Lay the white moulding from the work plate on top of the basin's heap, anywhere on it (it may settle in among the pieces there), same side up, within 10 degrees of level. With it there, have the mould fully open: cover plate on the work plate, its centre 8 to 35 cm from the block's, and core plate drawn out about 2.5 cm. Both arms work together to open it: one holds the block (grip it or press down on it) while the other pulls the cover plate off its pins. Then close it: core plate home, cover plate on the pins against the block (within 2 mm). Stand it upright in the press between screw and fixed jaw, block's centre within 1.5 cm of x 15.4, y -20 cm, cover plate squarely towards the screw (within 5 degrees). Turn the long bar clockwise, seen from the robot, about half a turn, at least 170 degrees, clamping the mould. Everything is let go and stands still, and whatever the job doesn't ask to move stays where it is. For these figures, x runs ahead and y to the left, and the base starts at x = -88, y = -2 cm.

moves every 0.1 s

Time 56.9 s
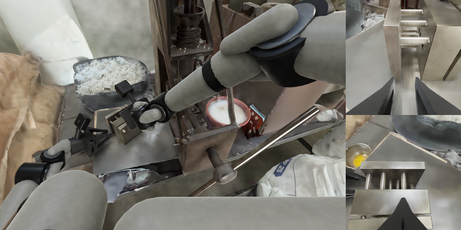C546 R460611358445563554570499572000e540522303 L439628352564537568573500432026e428590232

R507515490496499497500 L496495511
R507515490497499497500 L501499510
R507515490497499497500 L506502510
R507515491497499497500 L507499511
R507515490496499497500 L507499510
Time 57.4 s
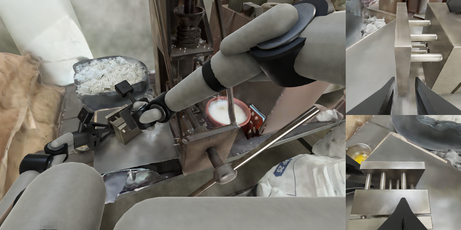C546 R460611358445563554570499572000e540522303 L442627356565537566571499430026e427589237

R507515491496499497500 L503500507
R507515490497499497500 L501501501
R507515491497499497500 L502501497
R507515491496499497500 L503501496
R507515490496499497500 L504502495
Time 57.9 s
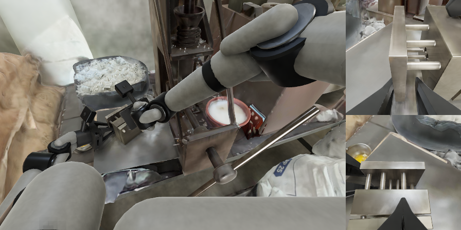C546 R460611358445563554570499572000e540522303 L443627357565537567572499430026e427590237

R507515491497499497500 L505502494
R507515490497499497500 L506502494
R507515490496499497500 L505503495
R507515491496499497500 L504502496
R507515491497499497500 L504502496
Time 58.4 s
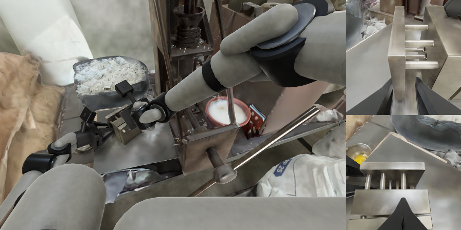C546 R460611358445563554570499572000e540522303 L443626356563537568573500432027e427590236

R507515491497499497500 L504503497
R507515491496499497500 L504503497
R507515491496499497500 L504503497
R507515490497499497500 L504502497
R507515491497499497500 L504502497
R507515491496499497500 L504503497
R507515491496499497500 L504503497
R507515490497499497500 L504503497
R507515490497499497500 L504502497
R507515491496499497500 L504502497
R507515490496499497500 L506503495
R507515491497499497500 L508503493
R507515491497499497500 L507503494
R507515490496499497500 L505503496
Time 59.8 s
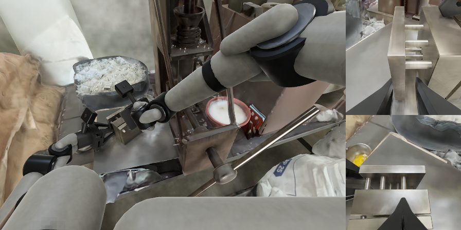C546 R460611358445563554570499572000e540522303 L444626355563537568573501432027e427590234

R507515490496499497500 L500502499
R507515491497499497500 L496503500
R507515490497499497500 L489503493
R507515491496499497500 L484503485
R507515490496499497500 L499502479500499500474
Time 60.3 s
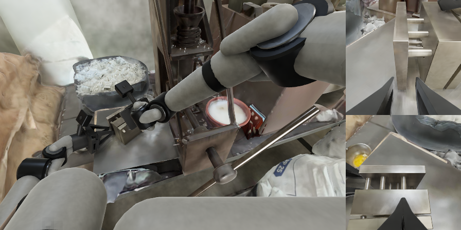C546 R460611358445563554570499572000e540522303 L441627352564537568573500431020e428590232

R507515490497499497500 L519505475500499499474
R507515491497499497500 L524505480501500498488
R507515491496499497500 L518506481
R507515490496499497500 L519502480501498499500
R507515490496499497500 L518500483
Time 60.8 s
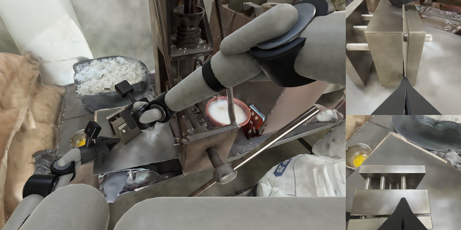C546 R460611358445563554570499572000e540522303 L453628341566534567571498430000e432591222

R507515491497499497500 L508504494
R507515491497499497500 L502500505
R507515490496499497500 L504497510e504505506
R507515490496499497500 L505498510e504506507
R507515490497499497500 L507498505
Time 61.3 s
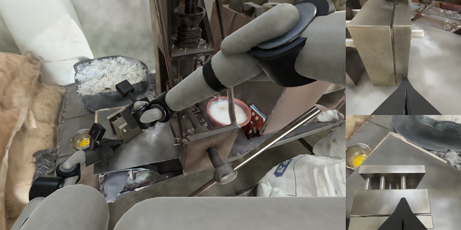C546 R460611359445563555570499572000e540522303 L455629342565535568573499431000e434593221

R506515490497499497500 L509498501
R506515490496499497500 L511498497
R506515489496499498500 L513498495
R505515489496499498500 L514497494
R505515488496499498500 L513497494
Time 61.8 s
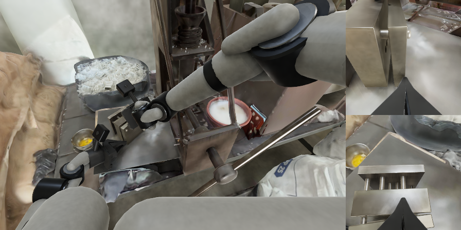C546 R461611359446563555570499571000e540522303 L458629340565535568573499431000e435593219

R504515488496499498500 L505497493
R504515488496499498500 L495500493
R505515488496499497500 L490502494
R505515488496499497500 L491501496500500500530
R505515488496499497500 L492501498500500500530
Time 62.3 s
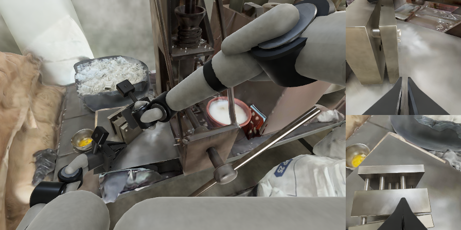C546 R461611359445563555570499571000e540522303 L458629338565535568572500431016e435592217

R505515489496499497500 L490502499500500500523e505503499
R505515488496499497500 L492501500500500499505e505504501
R505515488496499497500 L492501503
R505515488496499497500 L495498504
R505515488496499497500 L497497503
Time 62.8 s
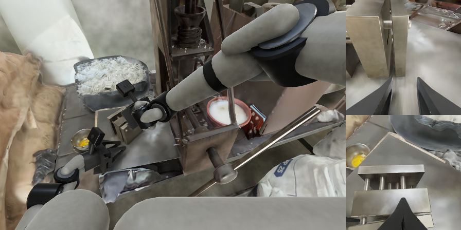C546 R461611359445563555570499571000e540522303 L455630338565534568573498431030e436593217

R505515488496499497500 L498499501
R505515488496498498500
R505515488496499498500
R505515488496499497500 L499499501
R504515488496498497500 L499499501
R505515489496499497500
R505515489496499497500 L499499501
R505515489496499497500 L499499501
R505515489496499497500
R505515489496499497500
R505515489496499497500
R505515489496499497500 L501500503
R506515489496499497500 L503500505
R506515489496499497500 L506500508
R505515489496499497500 L506501509
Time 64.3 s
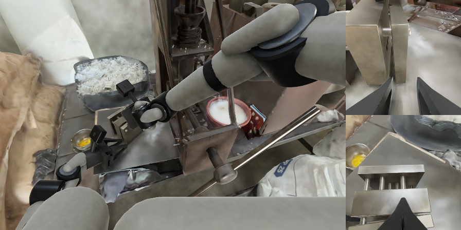C546 R461611359445563555570499571000e540522303 L457629340566533567571499430030e436594219

R505515489496499497500 L503501507
R505515489496499497500 L501501507
R506515489496499497500 L502502506
R505515489496499497500 L503502507
R506515489496499497500 L502501507
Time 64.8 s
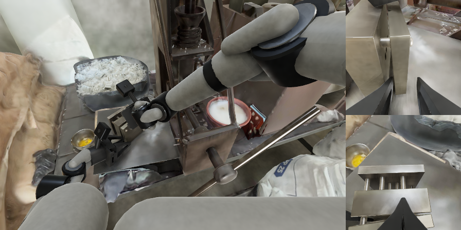C546 R461611359445563555570499571000e540522303 L459629343566533567571499430030e435594222

R506515489496499497500 L502502507
R505515489496499497500 L502502507
R506515489496499497500 L501501506
R505515488496499497500 L499500504
R505515488496499498500 L498500503
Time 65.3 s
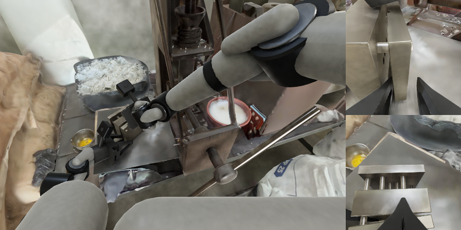C546 R461611359446563555570499571000e540522303 L461629344566534567571499430030e435595223

R505515488496499498500 L498500503
R505515488496499498500 L498500503
R505515488496498498500 L498500503
R505515488496498498500 L498500503
R504515487496498498500 L498500503
R504515487496498497500 L498500503
R504515487496498497500 L497500504500498501477
R504515487496499498500 L497500504500498501477
R505515488496499497500 L500500501500500500489
R505515488496499497500 L501501500500500500494
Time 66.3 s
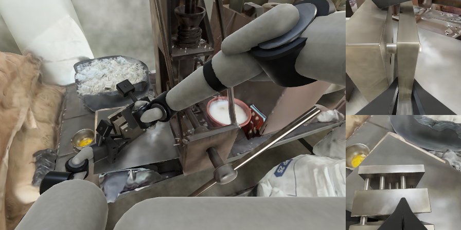C546 R461611359445563555570499571000e540522303 L459629345565534568573500431014e435595224

R505515488496499498500 L501501500500500500494
R505515488496499498500 L501501500500500500493
R505515488496499497500 L504501497
R504515488496499497500 L507501494
R505515488496499497500 L511501491
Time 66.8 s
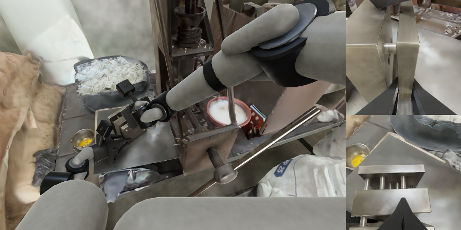C546 R461611359445563555570499571000e540522303 L460629345565534568572500431014e435595223

R505515488496499498500 L516501487
R505515488496499498500 L517501486
R505515488496499497500 L517501486
R504515488496498497500 L516501486
R505515488496499498500 L516501486
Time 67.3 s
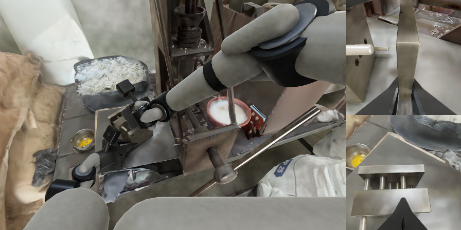C546 R461611359446563555570499571000e540522303 L467629339565534568572500431014e437594218

R505515488496499497500 L515501487
R505515488496499497500 L513501489
R505515488496499498500 L511501490
R505515488496499497500 L508501493
R505515488496499497500 L507501494
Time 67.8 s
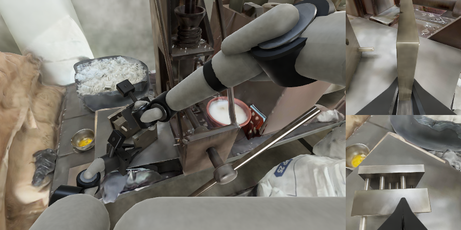C546 R461611359446563555570499571000e540522303 L471629335565534568572500431014e439594214

R505515488496499497500 L507501494
R505515488496499498500 L509501493e497495495
R505515488496498498500 L510501493e496495495
R505515488496499497500 L509502492
R504515487496498497500 L508501493
